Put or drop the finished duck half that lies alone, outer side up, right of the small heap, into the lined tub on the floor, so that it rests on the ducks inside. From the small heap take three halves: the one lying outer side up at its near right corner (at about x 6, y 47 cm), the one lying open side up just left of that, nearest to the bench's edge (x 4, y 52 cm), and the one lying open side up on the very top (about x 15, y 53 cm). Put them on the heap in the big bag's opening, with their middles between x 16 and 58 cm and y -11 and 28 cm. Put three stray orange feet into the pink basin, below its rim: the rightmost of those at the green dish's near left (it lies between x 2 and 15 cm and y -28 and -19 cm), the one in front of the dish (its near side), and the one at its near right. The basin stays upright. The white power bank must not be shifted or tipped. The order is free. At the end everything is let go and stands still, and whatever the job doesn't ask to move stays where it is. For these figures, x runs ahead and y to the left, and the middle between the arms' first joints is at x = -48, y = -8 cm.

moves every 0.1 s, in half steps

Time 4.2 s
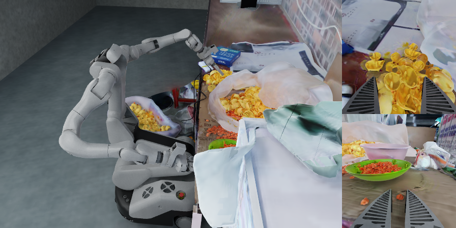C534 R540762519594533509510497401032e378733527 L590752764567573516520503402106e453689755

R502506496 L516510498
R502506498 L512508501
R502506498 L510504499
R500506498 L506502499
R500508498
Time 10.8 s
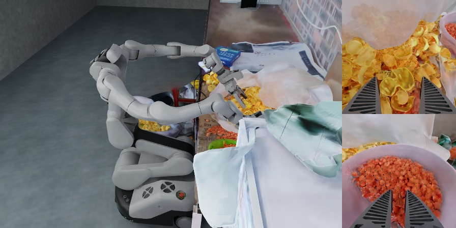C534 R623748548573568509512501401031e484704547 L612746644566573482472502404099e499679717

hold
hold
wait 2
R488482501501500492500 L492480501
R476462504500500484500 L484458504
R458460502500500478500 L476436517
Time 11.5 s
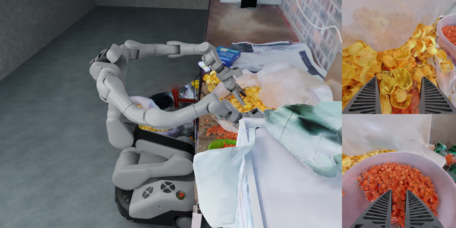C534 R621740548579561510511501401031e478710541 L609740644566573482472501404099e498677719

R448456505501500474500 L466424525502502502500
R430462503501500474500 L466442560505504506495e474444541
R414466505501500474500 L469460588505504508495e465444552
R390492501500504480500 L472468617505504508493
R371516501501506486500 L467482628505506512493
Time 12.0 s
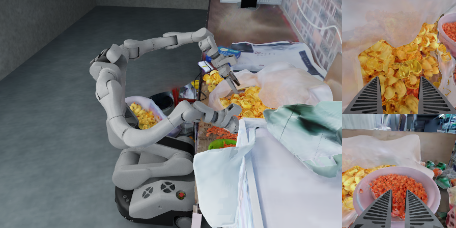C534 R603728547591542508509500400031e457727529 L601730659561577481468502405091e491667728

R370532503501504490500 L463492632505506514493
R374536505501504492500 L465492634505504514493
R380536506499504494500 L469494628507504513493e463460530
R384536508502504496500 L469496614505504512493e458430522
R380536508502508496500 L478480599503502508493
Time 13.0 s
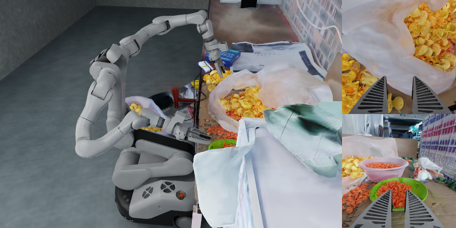C534 R539742546593529477476498403031e392746538 L584731712541589482459500409058e474647740

R446530503502534500500 L473494591503500506493
R466520501502530500500e496562641 L470500598505500508493
R472522501500528500500e493560676 L464508606505500508493
R471532507504528502500 L461510614503500508493
R474552505504526502500 L462510618503500508493
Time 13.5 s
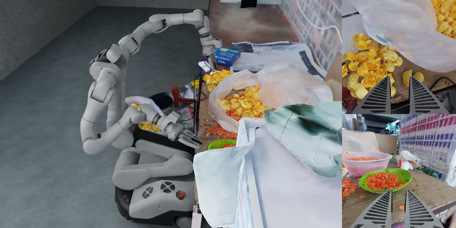C534 R529749546583529452451496413031e388757567 L573736739532594485458500409043e469646743

R482564500502524502500e479498587 L464508618503498506493
R490558501504514502500e478494562 L464508618505498506493
R501546506 L462512618505500508493e500494498
R500522504 L470522601505500506493e511500493
R500504504e488492537 L483526588504500504495
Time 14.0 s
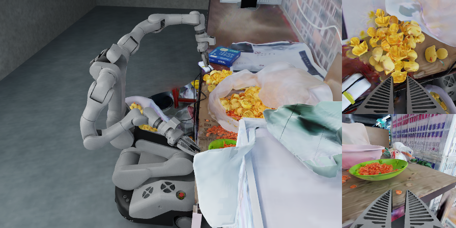C534 R528760546578531446444496417031e384756578 L563742766526596488459499409028e468646743

R502498504e489492547 L493546555
R498506502 L501566532
L505556512
Re494492537 L503544506
Re494492539 L502522504
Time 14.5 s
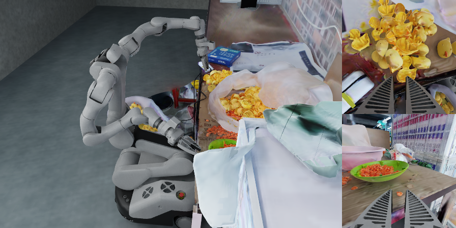C534 R528759546578530446444497417031e383755585 L564753772525596488459500409027e472651742

R498506500 L498510504
hold
hold
hold
hold
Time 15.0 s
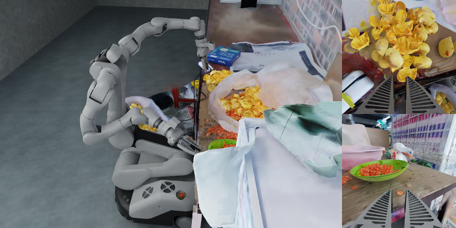C534 R528760546578531446444497417031e383754587 L564754772525596489459500409027e473651742

hold
hold
hold
hold
R515504490 L502512500502498502500
R530508479 L506522499
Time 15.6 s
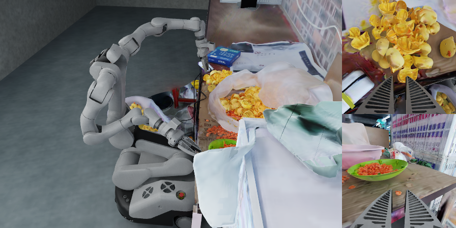C534 R529761544578531445444496418031e384755588 L564755772525596490459500409027e473652742

R536506480500500498500 L506530497
R533506485e527504525 L506534497
R523504494e513498531 L508534497
R510504497 L508532497
R506502497 L506526497
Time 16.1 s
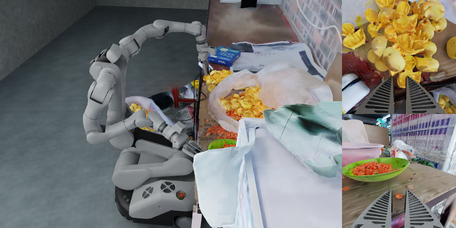C534 R534764541578531445444496417031e389755591 L566763771524597490460500408027e476655741

R504500498 L504520498
R502502500 L504514500
R502506500e495494515 L504510500
R500504500e495496515 L504504500
R498504502
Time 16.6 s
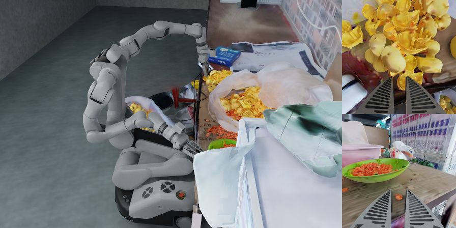C534 R535764541578530445444497417031e388755593 L566766771524597490460500408027e478657740

R500504502
R500504502
R500504502
R500504502
R500504502
R500504502
R500504502500500500495 L500500498502500500495
R500504502500500500495 L500502498502500500495
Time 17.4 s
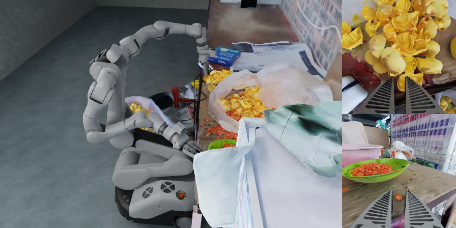C534 R535764541578529445443497418028e388755593 L567766771524597491459501409022e478657740

R500504502500498500493 L498500500500500500493
R498504502500498500493 L500500502500500500493
R498504502500500502493 L500500502500500500493
R498504500500502502493 L500502500500500500495
R498504500500500502493 L500500500500500500495
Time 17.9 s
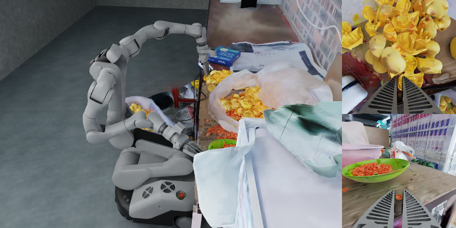C534 R535764541579529446444496417015e388755592 L567766771524597490459501409010e477657741

R498504502500500500493 L500500500500500500495
R498504502500500500494 L500500500500500500495
R498504502502500500495 L500500500500500500495
R498504502502500502495 L500500500500500500507
R498504502500500502495
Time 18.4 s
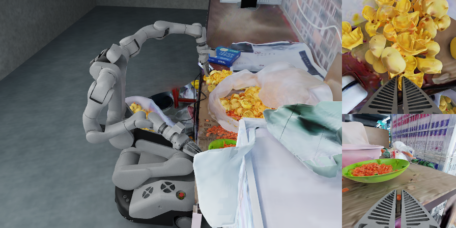C534 R535764541579529446444497417010e388755592 L567766771524597490459501409009e477657741

R500506502500500502495
R500506502500500500495
R500506502500500500495
R498506502500500502507
R498506502
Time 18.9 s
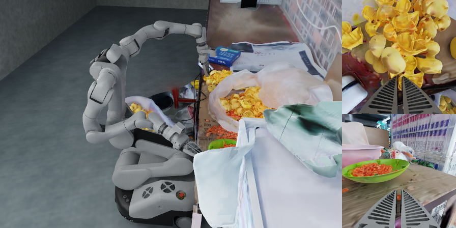C534 R535764541579529445444497417009e388755592 L567766771524597490459501409009e477657741

R498506502
R494496505 L496486500
R491486507 L492474503
R489478509 L490462503
R489472509502498498500 L492458505
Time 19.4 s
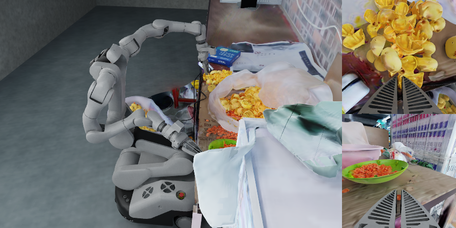C534 R533761541578530445444496417009e388755593 L566761771524597490459501409009e475654741

R493476509502496498500 L494464503
R497482510502494500500 L496474502
R501490508 L496486502
R500496504 L496496504
R502498504 L496500504
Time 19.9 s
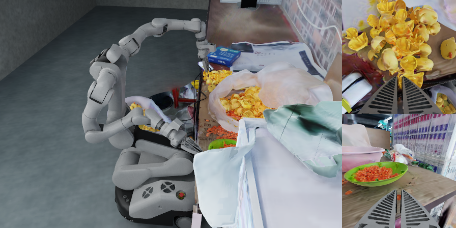C534 R532758542579530447446496416009e387754592 L565756771525596490459501409009e474652742

R502498504 L496500504
R502496504 L496500504
R502496504 L496500504
hold
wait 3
R498478502500488498500 L498476498
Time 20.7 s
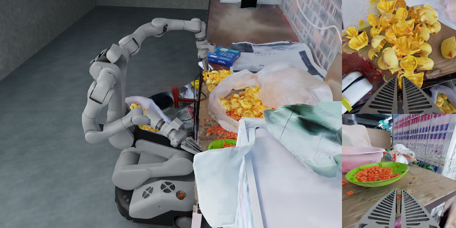C534 R532757542581530449447497415009e387755591 L565756771524597490460501409009e473651742

R497458506502476498500 L496454496
R503444508502466498500 L504426480
R511434511502460498500 L509408465500502496500
R548436515500460498500 L525416429497502490500
R582442518500462500500 L536432400495500486500
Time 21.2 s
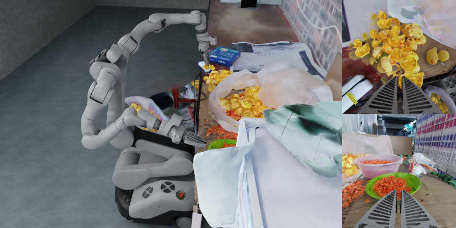C534 R536745543592530475474500403009e390758579 L566740765526596490460501409009e469645742

R616448515500468500500 L540454377495500486500
R636454513500474498495 L541468371495502486500
R644458510498476498495e650482415 L536484376495502488500
R645462508498478500500e638466412 L531494386495500490500
R500500500500500500500 L500500500500500500500
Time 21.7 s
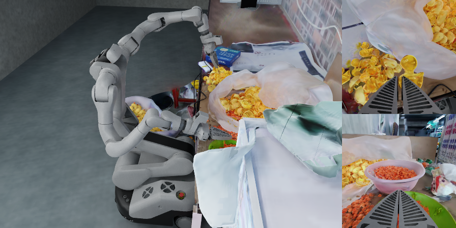C534 R567736546595531498498500400000e428757559 L576730735538591485460502408009e466644743

R500500500500500500500 L500500500500500500500
R521516510502494504507 L517482470497500494500
R522496502 L502502478
R505498506 L498506496
R503500506 L500502496
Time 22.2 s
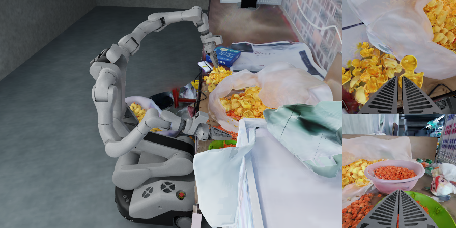C534 R568737546595532500499501400000e428757558 L578729733540591485460502408009e467644743

R503502506 L500502496
R480502500499498506514 L504504476498500498500
R459504496499494512513 L510504455
R454502486499496512518 L515508430496502496500
R457502490497496510511 L521510409495502494500
R459502490497496510515e479474416 L532510396497502494500
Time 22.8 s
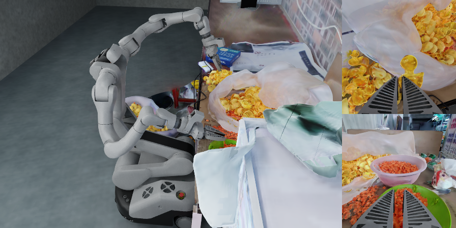C534 R560737547592539505504502400020e429755553 L581728719543588482460501408009e468645743

R459508476495498513511 L543508387500502496500e544486459
R453510473495498515520 L560508373498500496500e558480438
R445512475496496517516 L573500368499500492500
R439514470496496517524 L575516370
R435514472496494519518e454444420 L573526370
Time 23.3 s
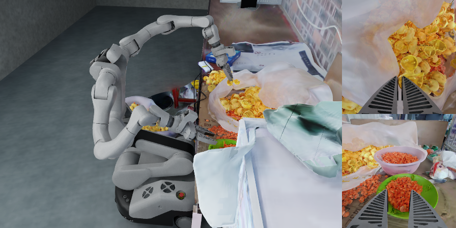C534 R546737544586551510511502401055e423745532 L598731686547586481460501408009e484643726

R446516479496496517517e455448432 L563538387
R462510478495498513510 L554548400
R480508486497500506506 L539554428
R495506488e469474475 L526556443
R497504494e463470472 L517546464
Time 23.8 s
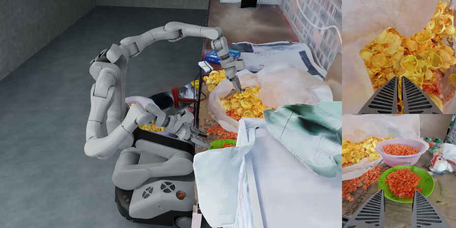C534 R540739542582557511512501401069e416737521 L608743667546586481460501408009e496648708

R499502492 L512536479
R499502494 L507518491
R501498494e487492493 L504506496
R499500494e487490491 L504500498500500498517
L504498500500500498517
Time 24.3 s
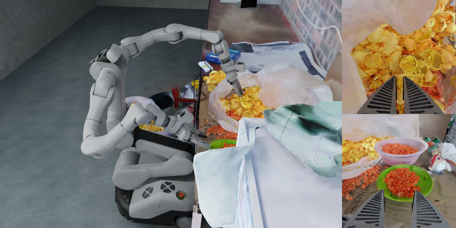C534 R539739541581557510512500401069e413734519 L609746666546586481460501409019e497650706

L502498500498500500510
hold
hold
hold
hold
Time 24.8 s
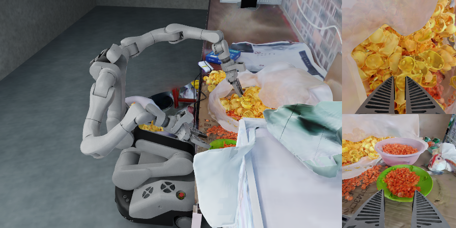C534 R539739541582557510512500401069e412733518 L610746666547586480460500408024e497649706

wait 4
R504502500500500504500 L494478503
R508504499501500508500 L488454505
R510506501501500510495e504436457 L481426512
R512506501499500512495e501424454 L474412521
R508516501498500516493 L463430554500500500513
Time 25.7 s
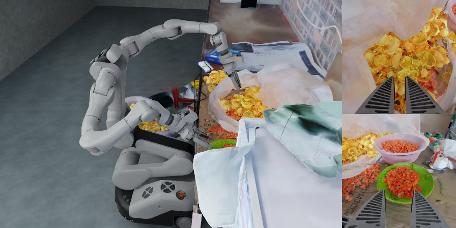C534 R542740541577563510512501401063e414722511 L604733670546587480459501409027e492644711

R512514497498502516493 L454454581500500502513
R516504496499502512493 L447476610502498502520
R516502494499502512493 L444486622502498502515
R512504497499502512493 L440494627500496504518
R511498493497502510494 L438496625501496506513
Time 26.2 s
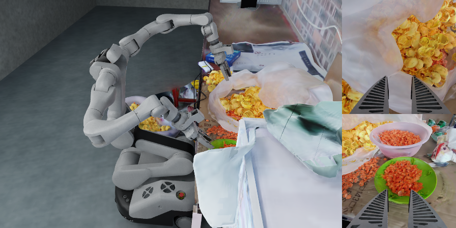C534 R545742541569572509511502401049e420707506 L590730698543589483460502408057e480642730

R510500495499500508494e529468493 L436504623501494508513e443496556
R510498497499500508495e530478495 L436510619501492510508e446496548
R512490499499500506495 L441504614501490508507
R515482492498502504500 L437516613501488510500
R514486495500502504495 L435526613503486514500
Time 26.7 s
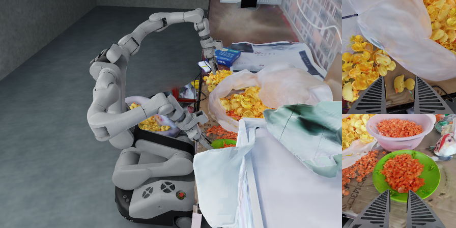C534 R546746541562578508510503401040e426699504 L573736729534593489467501406070e469643741

R520476494498502502500e549524509 L437526611503486514500
R516486498499500506495e558538514 L453520597503488510500
R515494513503498508500 L462532584501488508500
R517498508501500506494 L481552552501492506500
R515510507501498508500 L501564526500496502500e516510494
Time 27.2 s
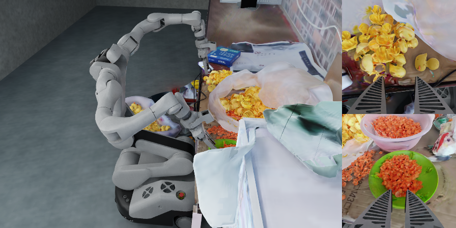C534 R549746540557582507508502400031e437704507 L562748750526596495476501403070e467644743

R509522507501498508500 L505558510e519504490
R507524505e508492499 L518526500
R503528506e493488495 L516510494
R508514497 L504506496
R502512500 L504500496
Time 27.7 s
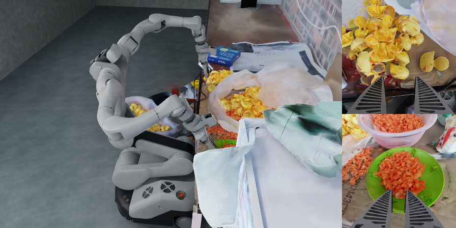C534 R551751541555583507509503400030e439704507 L564754751526596495476502403070e469645742

R496512502 L504498496e503492492
R496508500 L504498496e503492492
R496506500 L512488495
R498504500 L504498496
R498504500 L496504500
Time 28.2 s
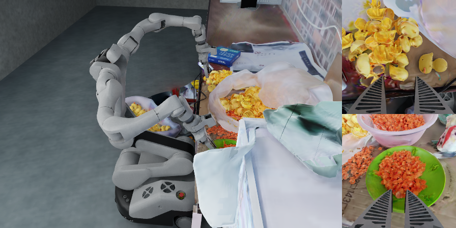C534 R551751541555583507509503400030e439704507 L564754751526596495476501403070e469644741

R498504500 L496504500
hold
hold
hold
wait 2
R502504500 L506514499
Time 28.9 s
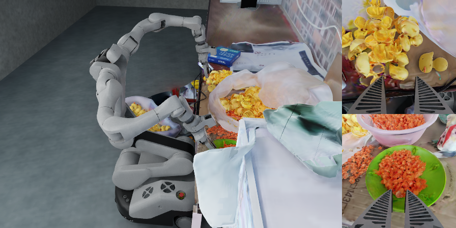C534 R551752541555583507509503400030e439704507 L564754751526596495476501403070e469644741

R502510502 L510530499
R502514502 L510540499498502502500
R502516502 L508536499
R502512504 L504528504
R502510502 L502524502
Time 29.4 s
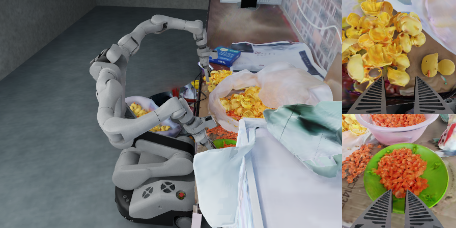C534 R552754541555583507509502400030e439705508 L567761750526596493475500403070e473647740

R502508502 L502520500
R502508502 L502518500
R502506502 L502514500e509494489
R502506502e498494496 L502512500e509492489
R502508500e498494496 L512500501
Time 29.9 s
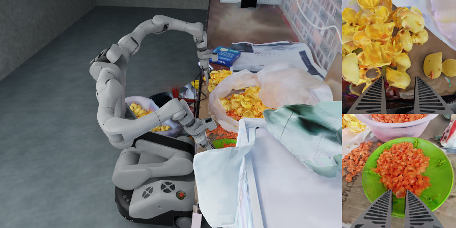C534 R552757541554584507509503400030e439706508 L567766750526596493475500403070e476647738

R504496498 L506504499
R504500500 L500506500
hold
R502504502
R500504502
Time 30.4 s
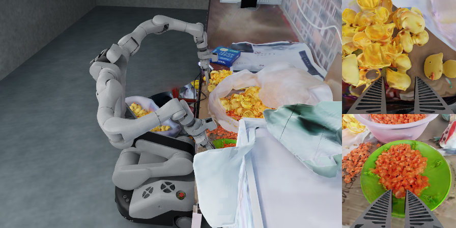C534 R552757541555583507509502400030e439706508 L568766750526596493475500403070e476647738

R500504502
hold
hold
hold
R502496502 L500500500500500500495
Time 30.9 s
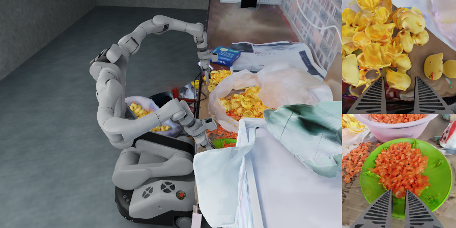C534 R552757541555583507509503400030e439706508 L568766750526596493475500403070e476648738

R502492502 L500500500500500500495
R504488502500500500495 L500500500500500500493
R502488502500500502495 L500500500500500500493
R504492502 L500500500500500500493
R506494503 L500500500500500500493
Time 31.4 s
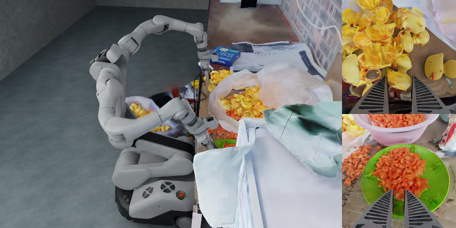C534 R554755541555583507508503400025e441706508 L568766750526596494476500403055e476648738

R504500504 L500500498500500500493
R502504502 L500500498500500500493
R498508500e493492495 L500500498500500500495
R496510498e489492495 L500500498500500500495
R502498496 L498500498500500500507e501490492
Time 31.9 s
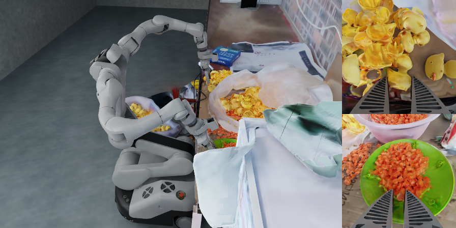C534 R554757542554584507509503400025e441705508 L568766750526596494476501403053e476647738

R500500498 Le503490492
hold
hold
R502496498
R502496498
